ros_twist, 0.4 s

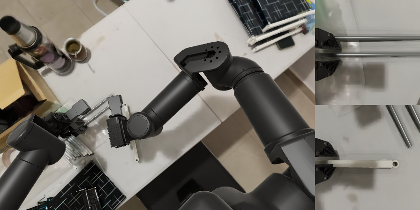R 314 11 31, 0 0 -100, -42 -91 0, 14. L 470 161 24, 1 -11 -99, -100 -1 -1, 21. Camera 224 -62 872, 13 -10 -99, -62 -78 0

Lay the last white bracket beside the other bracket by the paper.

right_twist: {linear: {x: -0.002, y: 0.001, z: 0.000}, angular: {x: 0.00, y: 0.01, z: -0.01}}
right_gripper: {position: 0.036}
left_twist: {linear: {x: -0.009, y: -0.006, z: 0.089}, angular: {x: 0.03, y: 0.03, z: 0.41}}
left_gripper: {position: 0.025}
